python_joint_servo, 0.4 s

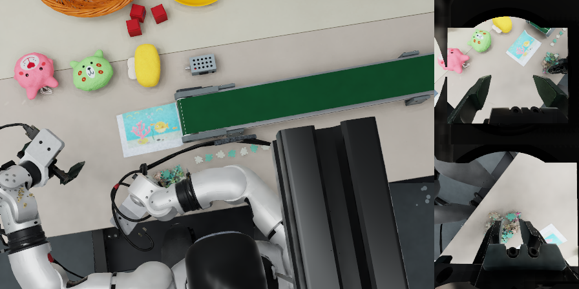R joints -97 13 82 23 7 53 67, 196 140 33, 8 3 -100, 75 66 8, 29. L joints -61 95 -46 18 -47 28 -71, 300 279 155, 40 -49 -77, -77 -64 1, 76. Camera 89 7 1240, 15 -3 -99, -18 -98 0
right.servo_j([-1.689, 0.227, 1.425, 0.409, 0.120, 0.933, 1.167])
right.gripper.move(0.029)
left.servo_j([-1.060, 1.658, -0.800, 0.307, -0.823, 0.497, -1.235])
left.gripper.move(0.076)

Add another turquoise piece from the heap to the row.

right.servo_j([-1.637, 0.249, 1.459, 0.467, 0.106, 0.890, 1.130])
